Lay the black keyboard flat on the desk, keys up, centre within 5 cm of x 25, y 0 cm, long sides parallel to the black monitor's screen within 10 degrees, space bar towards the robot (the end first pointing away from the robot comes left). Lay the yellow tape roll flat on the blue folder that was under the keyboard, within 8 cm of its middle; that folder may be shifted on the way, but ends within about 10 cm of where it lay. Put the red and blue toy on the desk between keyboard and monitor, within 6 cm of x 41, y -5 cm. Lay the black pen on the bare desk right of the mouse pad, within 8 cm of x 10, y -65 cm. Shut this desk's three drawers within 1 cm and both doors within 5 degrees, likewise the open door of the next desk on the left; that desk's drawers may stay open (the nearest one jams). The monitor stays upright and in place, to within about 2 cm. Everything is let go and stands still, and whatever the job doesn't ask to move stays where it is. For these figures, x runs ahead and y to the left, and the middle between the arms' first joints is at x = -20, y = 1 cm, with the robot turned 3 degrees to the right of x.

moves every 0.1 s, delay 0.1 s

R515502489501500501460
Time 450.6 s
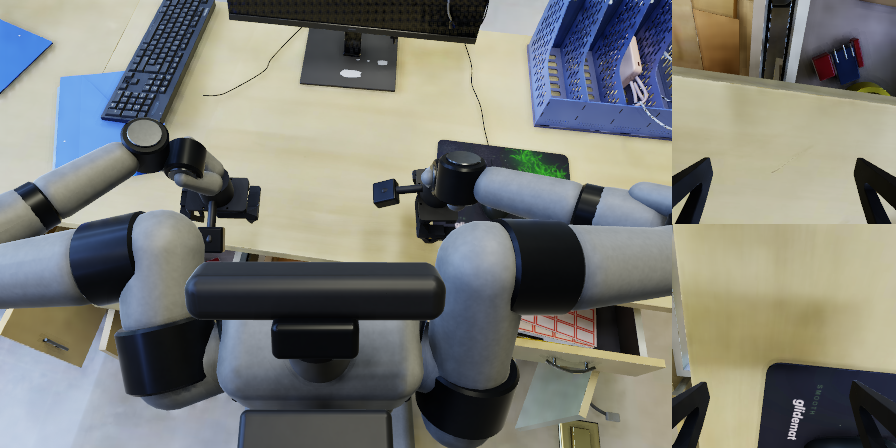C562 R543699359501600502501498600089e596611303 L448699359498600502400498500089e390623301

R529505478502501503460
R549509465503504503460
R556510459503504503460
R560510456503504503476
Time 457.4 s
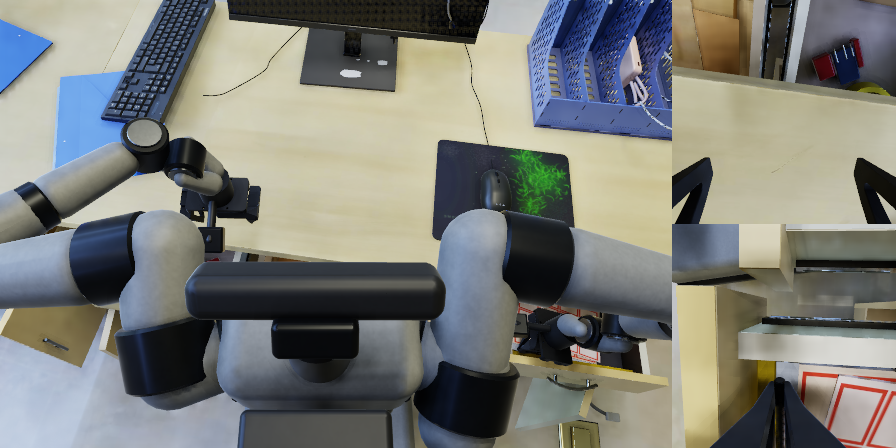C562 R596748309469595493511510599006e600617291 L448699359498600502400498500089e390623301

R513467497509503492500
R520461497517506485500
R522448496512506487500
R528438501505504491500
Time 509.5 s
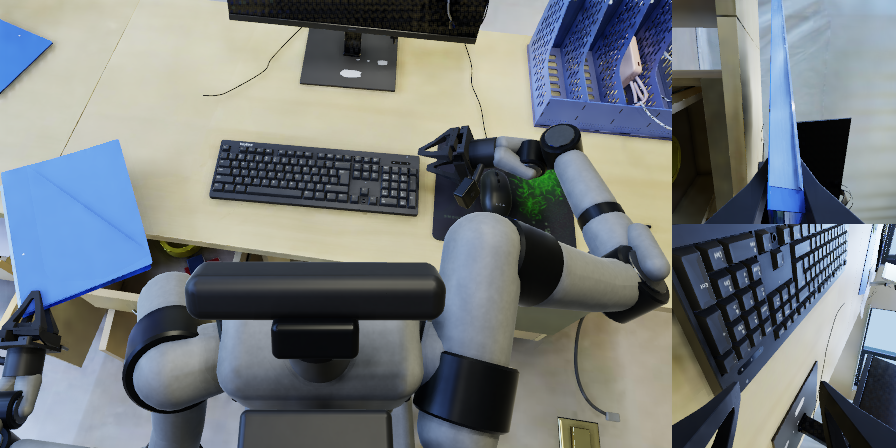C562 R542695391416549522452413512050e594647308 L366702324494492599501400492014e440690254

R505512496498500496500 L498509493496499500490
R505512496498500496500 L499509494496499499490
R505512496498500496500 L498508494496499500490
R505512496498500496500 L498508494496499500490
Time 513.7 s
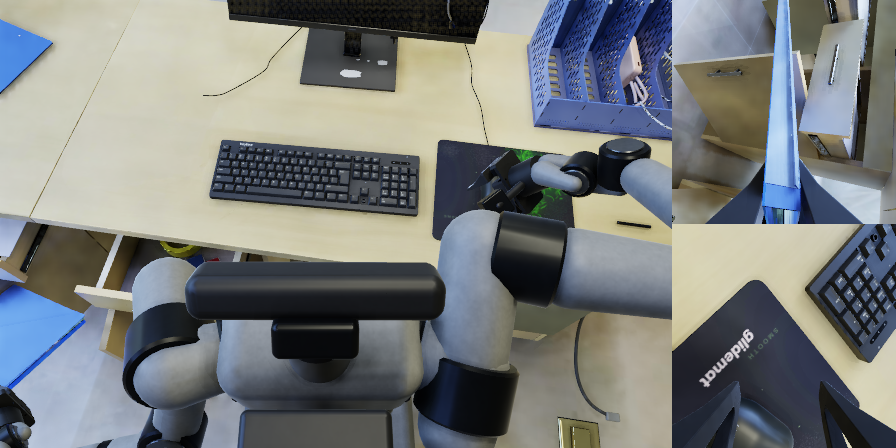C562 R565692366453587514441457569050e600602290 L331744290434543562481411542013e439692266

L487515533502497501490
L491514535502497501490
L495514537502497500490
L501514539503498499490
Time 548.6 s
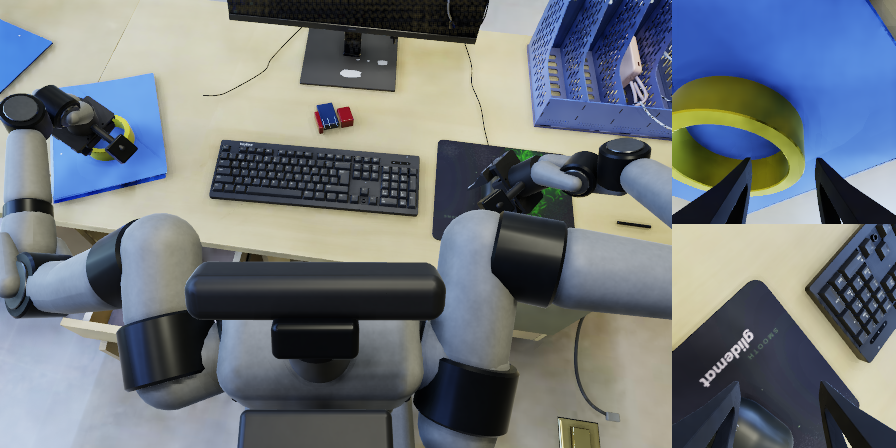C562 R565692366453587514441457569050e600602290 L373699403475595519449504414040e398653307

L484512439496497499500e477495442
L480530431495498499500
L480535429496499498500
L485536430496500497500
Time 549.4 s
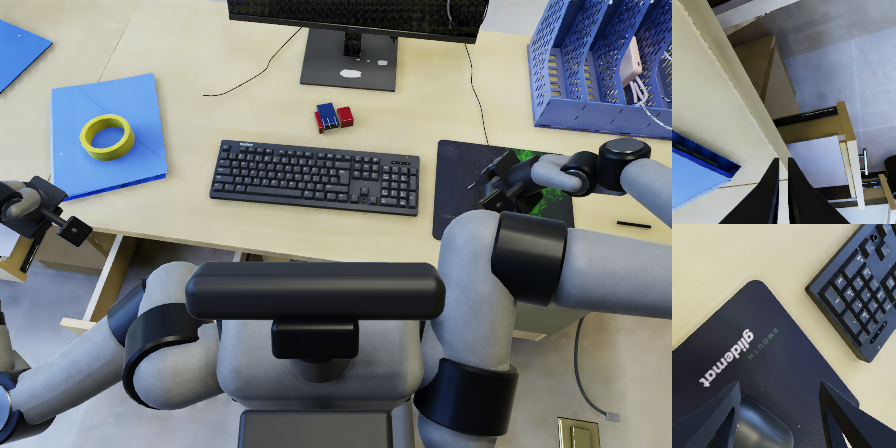C562 R565692366453587514441457569050e600602290 L358708358478596517453505412003e397663270

L487533432499497495500
L488534433500497495500
L494536436502496494500e531524478
L499539437503495492500e533526484
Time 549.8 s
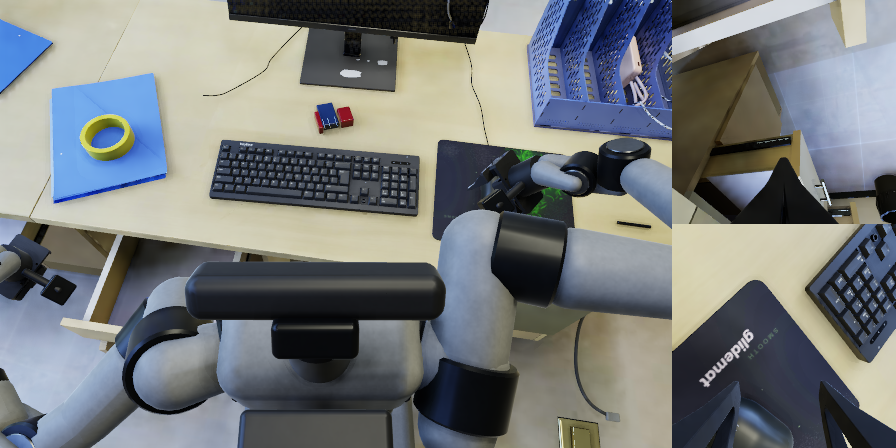C562 R565692366453587514441457569050e600602290 L353720334484597518456509411000e406670257

L511544447507492489500
L517543457509491489500
L532547470511492488500
L539551475511490487500
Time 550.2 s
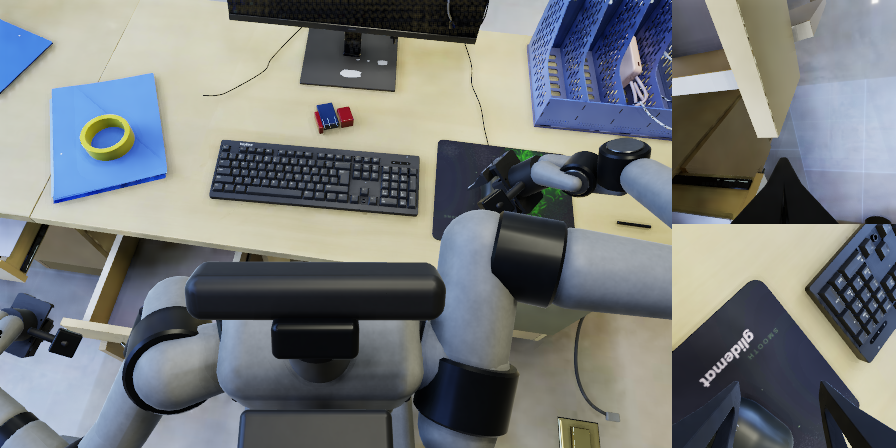C562 R565692366453587514441457569050e600602290 L358737316495596528466524409000e418679252

L538544484510492487500
L531535488508493490500
L516520497505495495500
L512513502503497497500
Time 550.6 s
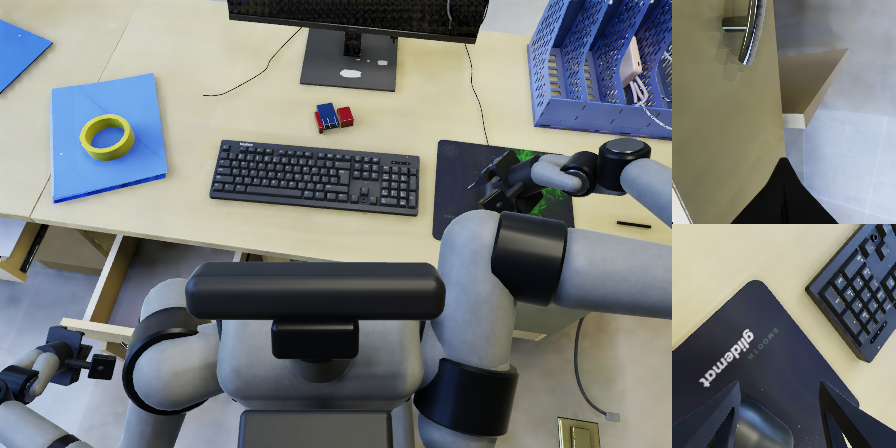C562 R565692366453587514441457569050e600602290 L371753311506591540480541411000e429685249

L506505508e506507509
L503502510e505507511
L502499515
L500498514
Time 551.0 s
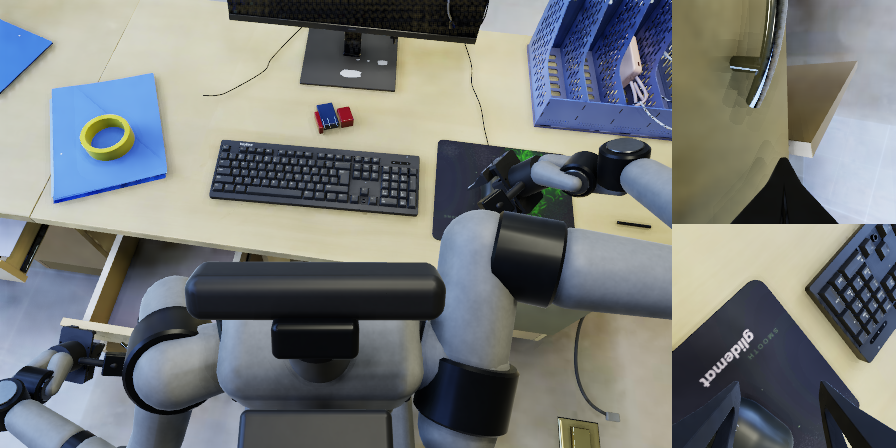C562 R565692366453587514441457569050e600602290 L374756313507590542483543411000e432687251

L502499520502500501500
L505500526504501501500
L505499537506502502500
L507497546508503502500
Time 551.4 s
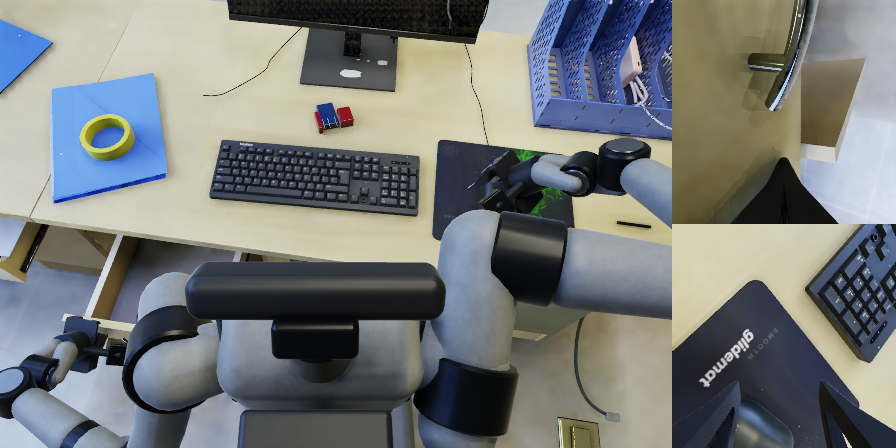C562 R565692366453587514441457569050e600602290 L375757319506590543482543412000e432688255

L507496551510503502500
L507496550510502503500
L507497548509502503500
L506497547509502503500
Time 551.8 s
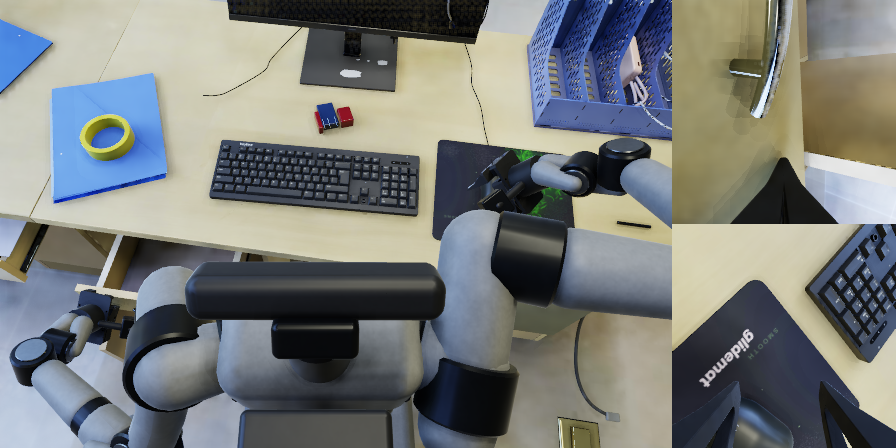C562 R565692366453587514441457569050e600602290 L377757336505585552478552417000e431690260

L506497547509503502500
L506496547509503502500
L506496546508503503500
L506497546508503503500
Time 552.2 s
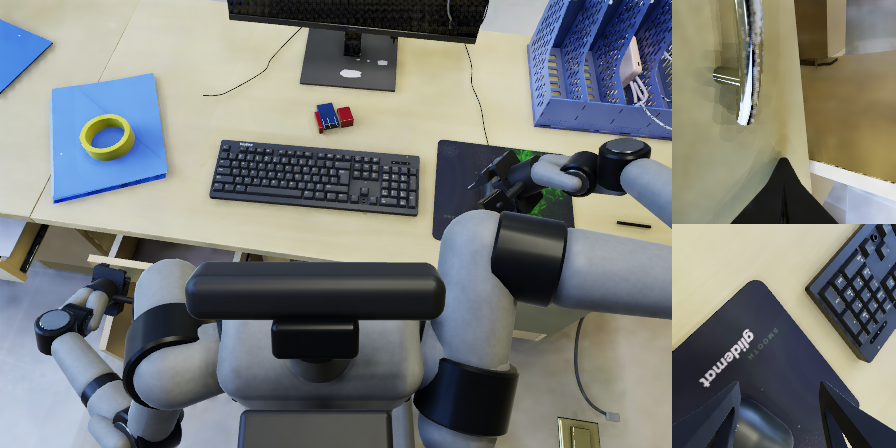C562 R565692366453587514441457569050e600602290 L380758353504579561474559424000e430691267

L506497546508503503500
L506497546508502503500
L505497545508502503500
L505497545508503503500e486493526
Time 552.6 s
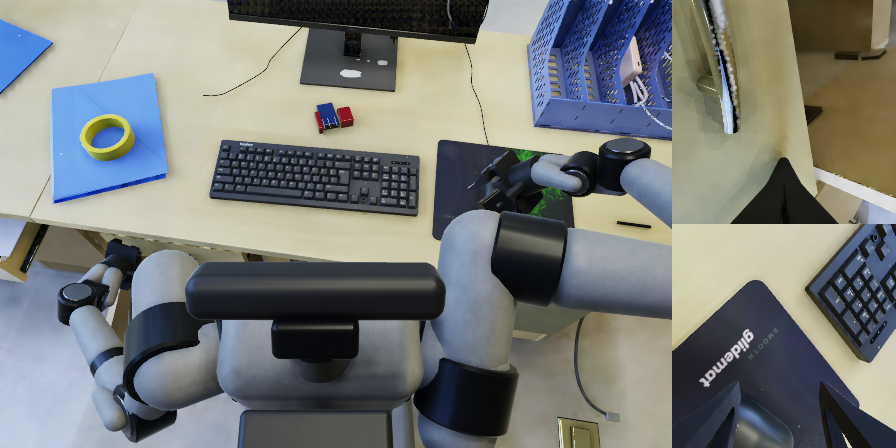C562 R565692366453587514441457569050e600602290 L382758370503573569469566431000e427690276

L503496538507502502500e487493523
L502495530505502502500
L500495522503501501500
L500495520
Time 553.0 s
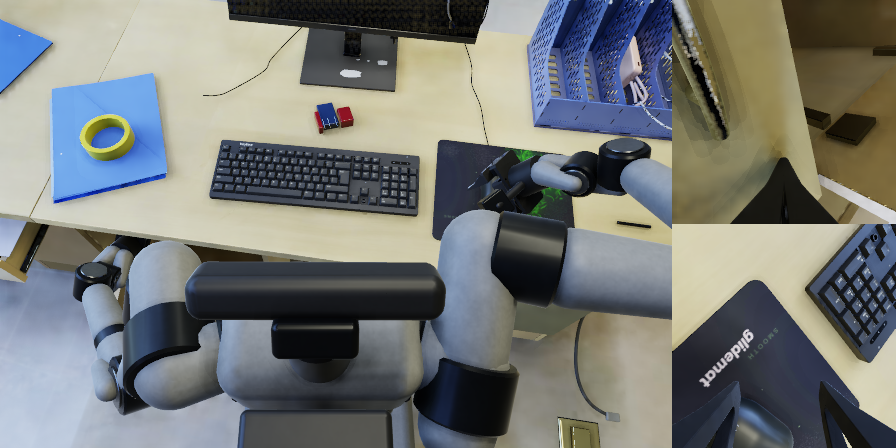C562 R565692366453587514441457569050e600602290 L385759383503568574466570437000e424688284

L500495518
L500495518
L498495512
L498495507
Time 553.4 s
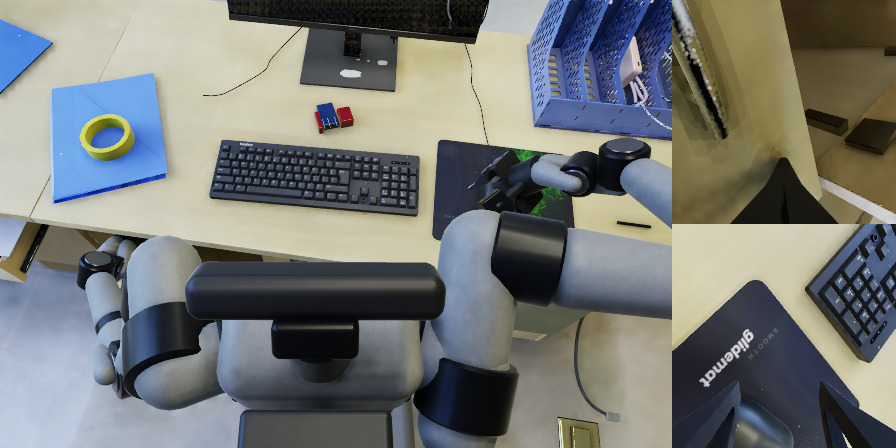C562 R565692366453587514441457569050e600602290 L385758388504568573466570437000e423687289

L500500500500500500500
L500500500
L500500494
L499499495
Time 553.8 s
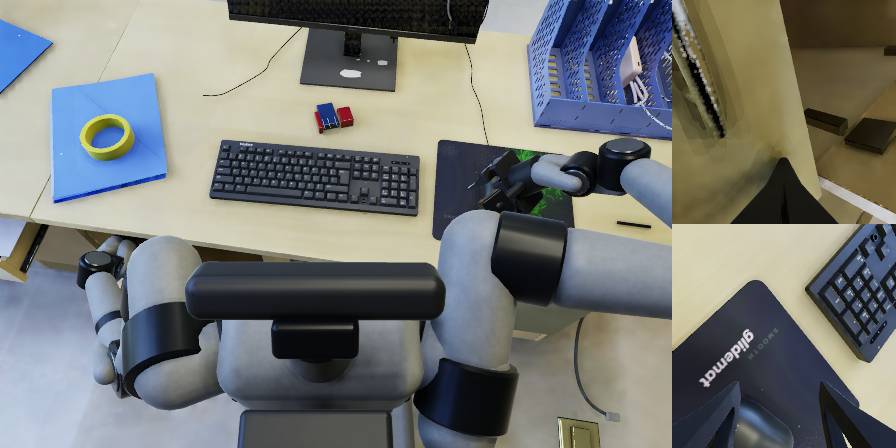C562 R565692366453587514441457569050e600602290 L385759388504568573466570437000e422687289

L499499497e500501496
L498501497
L498500497
L492498480499502500500
L486497462499505500500
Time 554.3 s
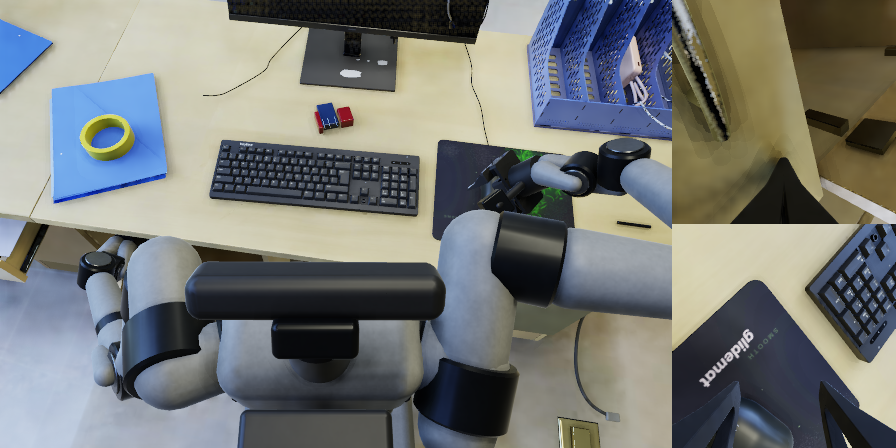C562 R565692366453587514441457569050e600602290 L386758387505567574465570438000e422687287

L474500441495506502500
L469502432492507504500
L463506435487507508500
L457509440483507511500
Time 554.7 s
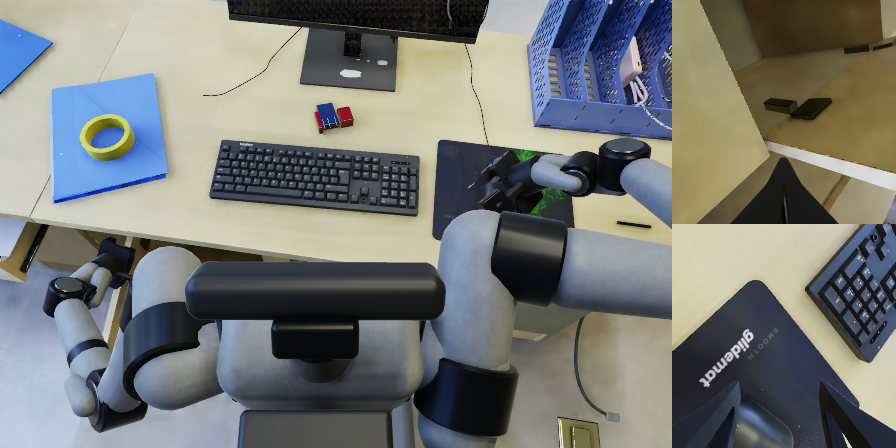C562 R565692366453587514441457569050e600602290 L377758367509573568457565437000e417685277

L457514445482507512500e471477488
L456514449483506512500e472476494
L471524457485505509500
L483529467488503506500
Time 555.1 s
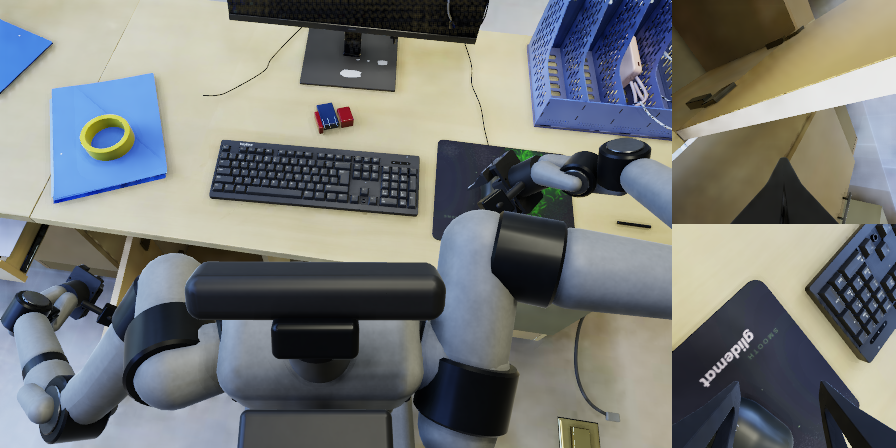C562 R565692366453587514441457569050e600602290 L361763347502587550443542429000e408677273

L498523482494502502500
L502509495498501502500
L505501502
L509501501
